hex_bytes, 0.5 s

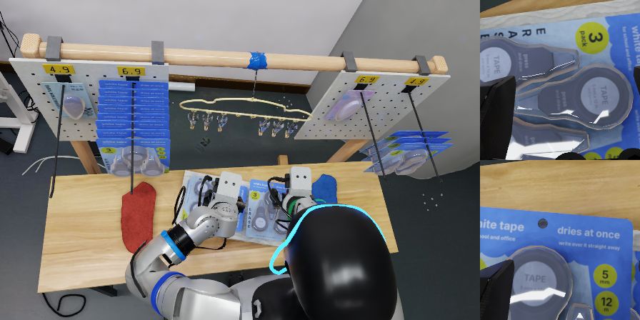R 280 831 303, 0 79 62, 100 -1 0, 64. L 118 836 285, 11 77 63, 98 0 -17, 64. Camera 939, 17 89 42, 98 -19 0

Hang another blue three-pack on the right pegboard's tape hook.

7E976683280074680132980080080080080080033D
